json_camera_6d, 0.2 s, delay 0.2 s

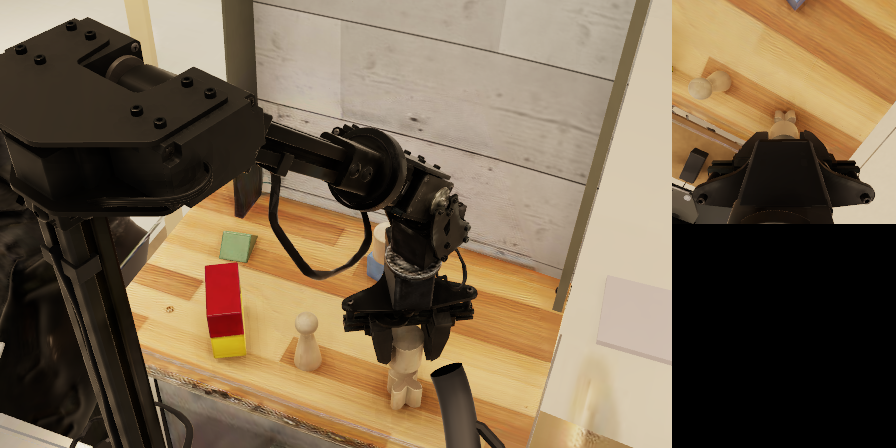R 56 94 665, 0 71 70, 99 -9 9, 28. Camera 599, 0 -73 -69
{"arm": {"position": [0.056, 0.094, 0.665], "rotation": [-0.126, -0.697, 0.706, 0.992, -0.088, 0.089], "gripper": 0.028}}

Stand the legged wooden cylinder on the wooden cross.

{"arm": {"position": [0.056, 0.100, 0.670], "rotation": [-0.124, -0.695, 0.708, 0.992, -0.087, 0.088], "gripper": 0.000}}
